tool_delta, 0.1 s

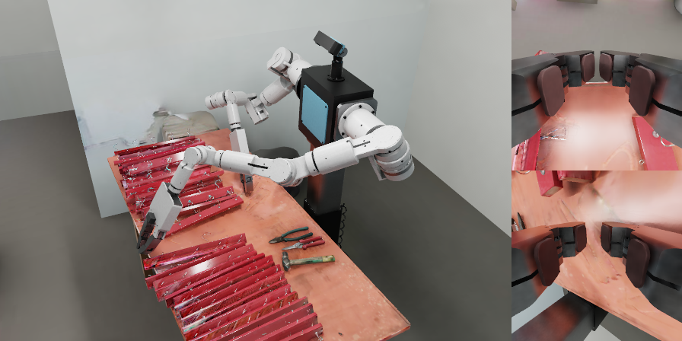R -35 1275 1698, 19 79 -58, -23 61 76, 34. L -444 1267 1299, -48 85 -21, -38 0 92, 20. Camera 1298, 0 56 83, 100 0 0

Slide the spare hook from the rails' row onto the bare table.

R500502498500500500502 L500500500500500500498
